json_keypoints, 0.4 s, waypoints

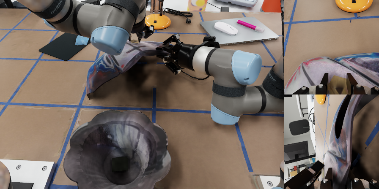R 506 -14 87, 67 66 -34, -33 -15 -93, 22. L 568 80 101, 58 3 -81, -3 -100 -6, 30. Camera -68 11 481, 68 5 -73, 6 -100 -1
{"right": {"points": [425.9, -92.9, 127.9, 513.3, -10.9, 106.0, 499.4, -17.2, 67.1]}, "left": {"points": [498.5, 75.7, 199.0, 567.1, 54.5, 99.7, 568.7, 104.7, 102.8]}}

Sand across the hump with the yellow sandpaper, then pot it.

{"right": {"points": [425.8, -92.5, 128.6, 509.7, -12.5, 96.1, 502.8, -15.6, 77.2]}, "left": {"points": [513.5, 56.1, 195.0, 577.3, 56.4, 92.9, 577.7, 77.0, 95.3]}}
